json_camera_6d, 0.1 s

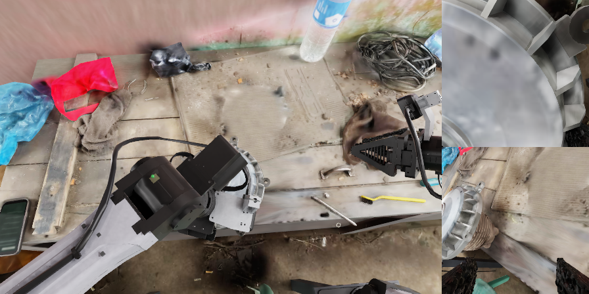R 273 1 486, -70 -10 71, 71 -20 68, 60. L -18 116 526, 19 26 95, -24 95 -21, 80. Camera 704, 0 -42 -91
{"right": {"position": [0.273, 0.001, 0.486], "rotation": [-0.078, -0.975, -0.210, 0.708, -0.202, 0.677], "gripper": 0.060}, "left": {"position": [-0.018, 0.116, 0.526], "rotation": [0.951, 0.186, -0.246, -0.240, 0.948, -0.211], "gripper": 0.080}}

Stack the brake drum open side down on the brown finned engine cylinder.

{"right": {"position": [0.273, 0.001, 0.485], "rotation": [-0.076, -0.974, -0.212, 0.708, -0.202, 0.677], "gripper": 0.060}, "left": {"position": [-0.047, 0.134, 0.530], "rotation": [0.978, 0.174, -0.119, -0.202, 0.934, -0.295], "gripper": 0.039}}
